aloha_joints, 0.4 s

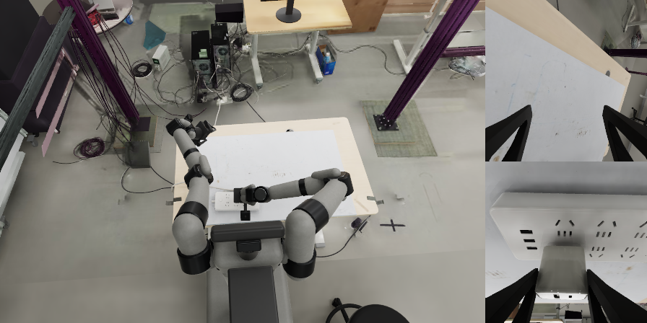R joints -61 38 -98 -119 -65 9 -65, 331 -10 77, 38 -1 -92, 5 100 0, 47. L joints -52 -18 58 -48 -15 80 -19, 626 148 171, 43 -54 -72, 30 -67 68, 73. Camera -198 16 1300, 50 -2 -86, -5 -100 -1
[-0.916, -0.313, 1.021, -0.837, -0.259, 1.391, -0.334, 0.81, -1.069, 0.668, -1.702, -2.074, -1.138, 0.152, -1.139, 0.52]

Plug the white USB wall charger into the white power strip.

[-0.916, -0.313, 1.021, -0.837, -0.259, 1.391, -0.334, 0.82, -1.050, 0.654, -1.712, -2.052, -1.157, 0.160, -1.134, 0.02]
